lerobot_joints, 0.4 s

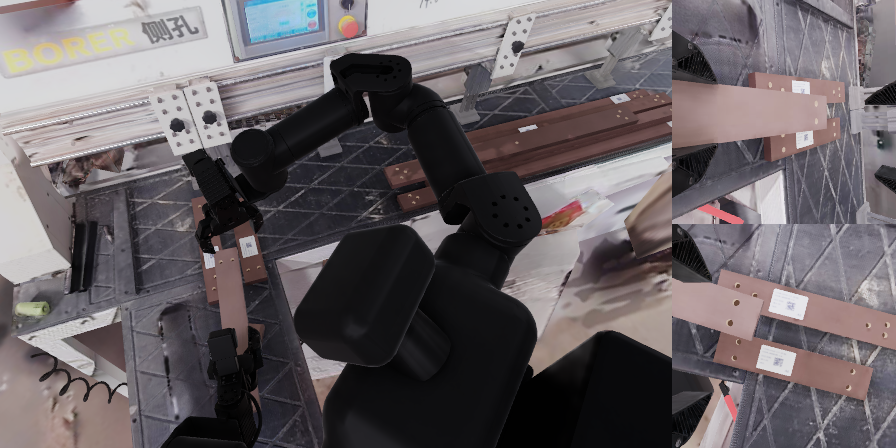R joints -101 -41 106 -104 -173 0 -76, 475 -131 175, 13 -6 -99, -42 -91 0, 95. L joints -9 51 -42 -140 53 44 25, 359 27 95, 60 -55 -58, -68 -73 -1, 56. Camera -1 179 1032, 30 -46 -84, -83 -55 0
{"right_j1.pos": -100.7, "right_j2.pos": -40.9, "right_j3.pos": 106.2, "right_j4.pos": -104.1, "right_j5.pos": -173.4, "right_j6.pos": -0.1, "right_j7.pos": -76.0, "right_grip.pos": 88, "left_j1.pos": -8.7, "left_j2.pos": 51.5, "left_j3.pos": -42.0, "left_j4.pos": -139.7, "left_j5.pos": 53.2, "left_j6.pos": 44.4, "left_j7.pos": 24.7, "left_grip.pos": 52}

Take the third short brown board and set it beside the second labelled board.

{"right_j1.pos": -100.7, "right_j2.pos": -40.9, "right_j3.pos": 106.1, "right_j4.pos": -104.1, "right_j5.pos": -173.4, "right_j6.pos": -0.1, "right_j7.pos": -76.0, "right_grip.pos": 88, "left_j1.pos": -15.7, "left_j2.pos": 18.9, "left_j3.pos": -45.1, "left_j4.pos": -126.9, "left_j5.pos": 53.2, "left_j6.pos": 59.0, "left_j7.pos": 46.8, "left_grip.pos": 35}
